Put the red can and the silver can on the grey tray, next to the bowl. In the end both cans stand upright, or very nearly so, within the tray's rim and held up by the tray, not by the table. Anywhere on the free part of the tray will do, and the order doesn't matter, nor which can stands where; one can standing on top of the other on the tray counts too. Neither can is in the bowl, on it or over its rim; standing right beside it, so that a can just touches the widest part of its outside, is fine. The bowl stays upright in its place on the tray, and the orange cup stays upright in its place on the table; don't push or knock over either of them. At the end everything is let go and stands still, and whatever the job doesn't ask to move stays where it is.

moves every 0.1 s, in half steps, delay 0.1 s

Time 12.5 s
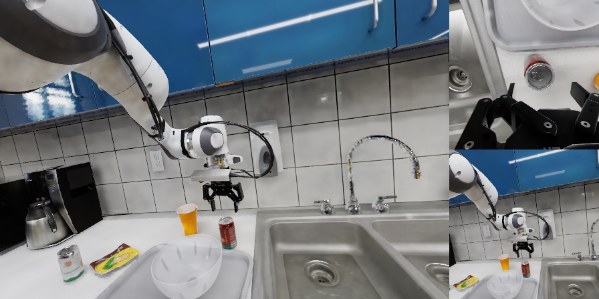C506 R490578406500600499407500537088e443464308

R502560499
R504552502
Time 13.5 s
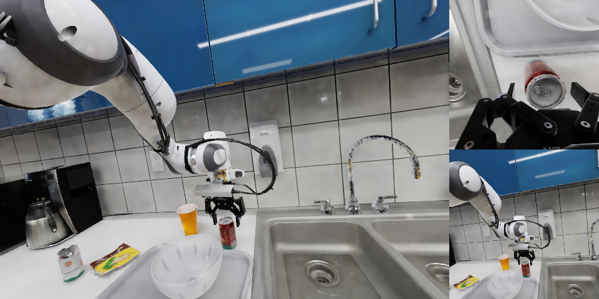C506 R490590406499600498407500538088e445469312

R501510502
R501508502
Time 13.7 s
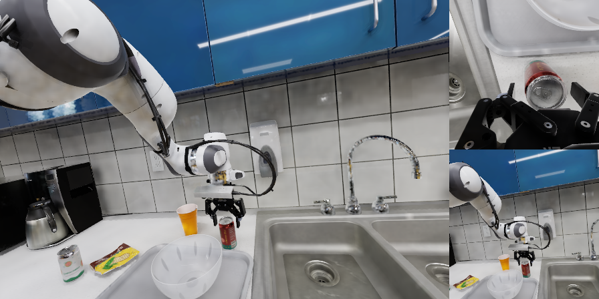C506 R490591406499600498407500538088e445469312

R503506501505500497460
R503506501505500497460
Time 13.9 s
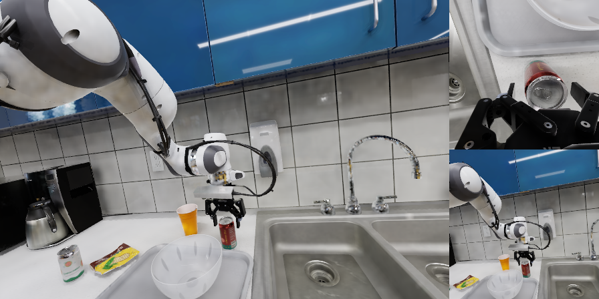C506 R490591406499600498407500538084e445469312

R503506501505500497460
R501506502505500497460
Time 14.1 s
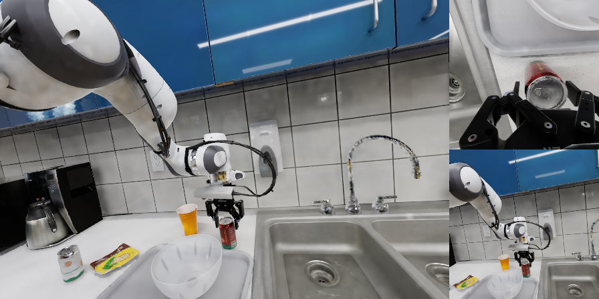C506 R490591406499600498407500538064e445469312

R501504502505500497460
R501504497503500498460
